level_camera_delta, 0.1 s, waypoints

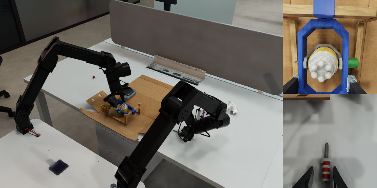R 183 816 857, -57 71 42, 59 0 80, 27. L -106 780 1016, 20 97 -13, -59 1 -81, 60. Camera 833, 0 57 82, 100 0 0

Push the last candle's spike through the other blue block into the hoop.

R500501503501501499501 L499499500498501498489
